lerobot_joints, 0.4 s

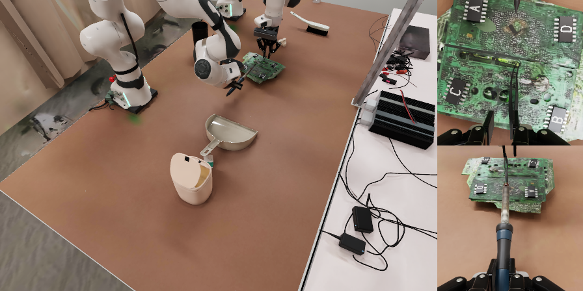R joints -20 20 40 -143 84 150 -147, 418 -254 71, 6 73 -68, 100 -8 -1, 19. L joints -10 41 -39 -107 34 138 23, 450 62 64, 1 -7 -100, -100 0 -1, 25. Camera 850 -1140 859, -32 52 -79, 87 50 -2
{"right_j1.pos": -20.0, "right_j2.pos": 20.2, "right_j3.pos": 39.7, "right_j4.pos": -142.5, "right_j5.pos": 83.6, "right_j6.pos": 150.2, "right_j7.pos": -146.6, "right_grip.pos": 21, "left_j1.pos": -9.9, "left_j2.pos": 40.7, "left_j3.pos": -39.2, "left_j4.pos": -107.1, "left_j5.pos": 34.4, "left_j6.pos": 137.8, "left_j7.pos": 23.5, "left_grip.pos": 28}

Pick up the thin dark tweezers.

{"right_j1.pos": -17.5, "right_j2.pos": 27.9, "right_j3.pos": 38.5, "right_j4.pos": -139.0, "right_j5.pos": 87.8, "right_j6.pos": 154.5, "right_j7.pos": -153.7, "right_grip.pos": 0, "left_j1.pos": 3.3, "left_j2.pos": 27.6, "left_j3.pos": -49.3, "left_j4.pos": -113.6, "left_j5.pos": 24.5, "left_j6.pos": 131.2, "left_j7.pos": 32.5, "left_grip.pos": 73}
